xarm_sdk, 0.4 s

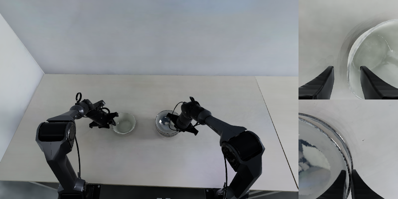R 303 -130 90, 4 8 -100, -55 -83 -9, 6. L 339 232 57, 7 -37 -93, 23 -90 37, 33. Camera -88 4 936, 56 2 -83, 2 -100 -1
right.set_servo_cartesian([302.6, -129.6, 89.8, -174.8, 0.7, -33.1])
right.set_gripper_position(48)
left.set_servo_cartesian([339.2, 231.6, 57.1, 158.0, 1.1, 14.2])
left.set_gripper_position(283)

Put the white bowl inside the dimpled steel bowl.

right.set_servo_cartesian([302.7, -129.6, 90.0, -174.7, 0.7, -33.1])
right.set_gripper_position(226)
left.set_servo_cartesian([339.0, 231.6, 56.9, 158.0, 1.2, 14.2])
left.set_gripper_position(0)
